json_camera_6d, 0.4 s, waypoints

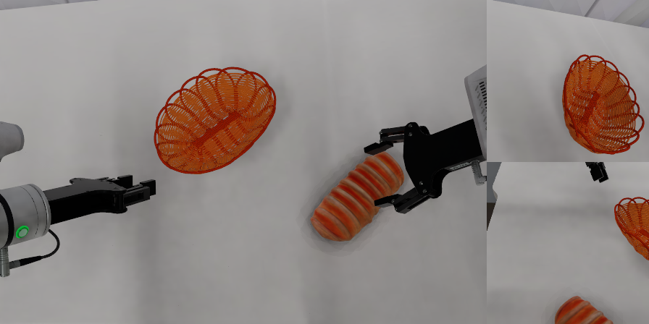R 169 15 736, -69 32 65, -11 -93 34, 61. L -134 30 739, 61 -15 77, 79 14 -60, 34. Camera 779, 0 -39 -92
{"right": {"position": [0.169, 0.015, 0.736], "rotation": [-0.711, -0.170, -0.682, -0.106, -0.933, 0.343], "gripper": 0.061}, "left": {"position": [-0.134, 0.030, 0.739], "rotation": [0.013, -0.979, -0.206, 0.789, 0.137, -0.599], "gripper": 0.034}}

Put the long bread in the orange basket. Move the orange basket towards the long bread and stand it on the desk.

{"right": {"position": [0.187, 0.002, 0.758], "rotation": [-0.785, 0.268, -0.559, -0.455, -0.861, 0.227], "gripper": 0.061}, "left": {"position": [-0.130, -0.023, 0.773], "rotation": [-0.237, -0.969, 0.072, 0.879, -0.246, -0.408], "gripper": 0.033}}
